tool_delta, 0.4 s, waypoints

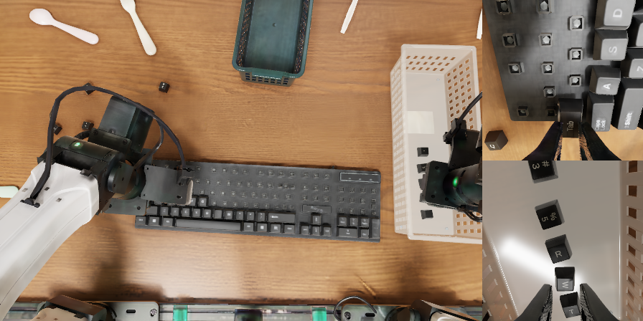R 322 673 88, 2 100 7, 98 -1 -20, 20. L -187 673 99, -3 100 7, -8 7 -99, 13. Camera 719, -2 98 21, 100 2 0

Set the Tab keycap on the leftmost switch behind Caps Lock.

R500500500500500500499 L500504504500500500494
